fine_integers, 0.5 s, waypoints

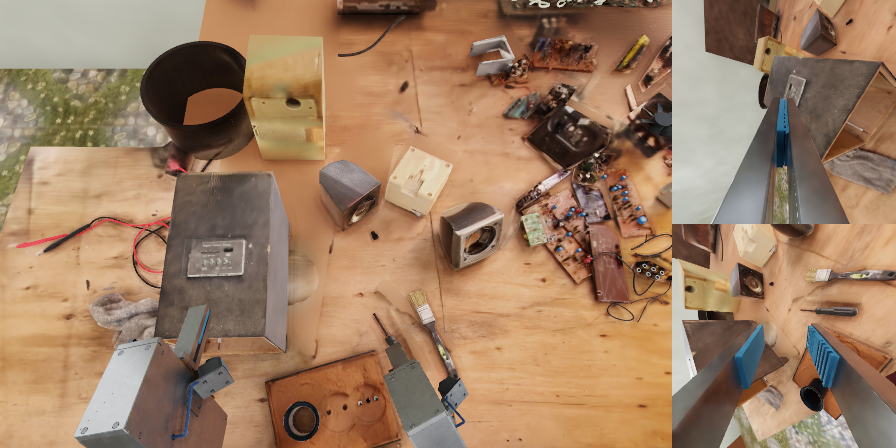R 464 -200 203, 67 5 -74, -69 -35 -64, 39. L 548 39 321, 86 -13 -50, -51 -18 -84, 0. Base. Camera 437 -106 803, 39 -6 -92, -17 -99 -1
46390,-20050,20261,-21339,14497,-7732,3941,54816,3916,32107,-17312,15526,-11262,0,0,0,0

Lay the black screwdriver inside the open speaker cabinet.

50164,-21709,17261,-23902,8297,-11002,3984,54878,3994,32107,-17301,15534,-11260,0,-9,-1,-9
